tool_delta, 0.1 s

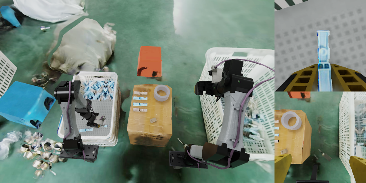R 360 642 404, 3 89 46, 100 1 -7, 94. L -269 1116 400, 40 91 -11, -27 0 -96, 18. Camera 1252, 1 85 53, 100 -1 0

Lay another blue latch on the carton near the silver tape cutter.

R500500500 L528501446500500499482
